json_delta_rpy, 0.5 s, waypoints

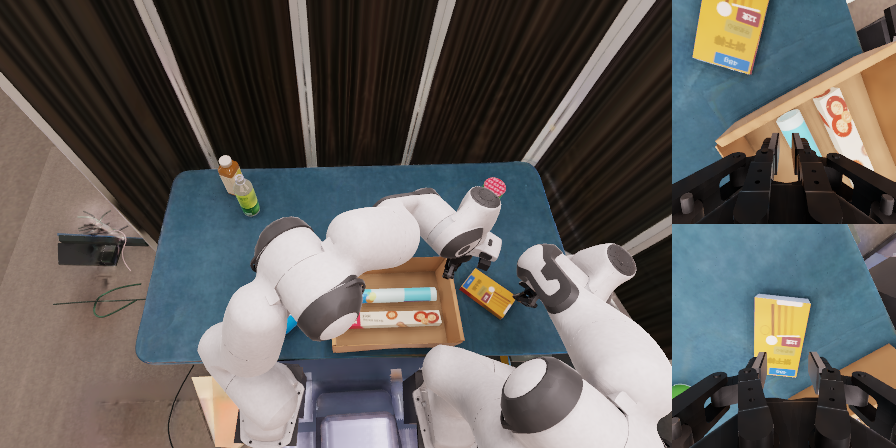R 269 -447 170, 12 17 -98, -85 53 -1, 38. L 319 -247 162, -16 2 -99, -91 39 15, 13. Camera -93 49 1205, 47 3 -88, 5 -100 -1

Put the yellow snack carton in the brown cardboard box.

{"right": {"position": {"x": -13.2, "y": -21.8, "z": -49.6}, "rotation": {"roll": 4.1, "pitch": -2.7, "yaw": -3.0}}, "left": {"position": {"x": 52.3, "y": -71.7, "z": -21.9}, "rotation": {"roll": 0.6, "pitch": 5.1, "yaw": -14.0}}}
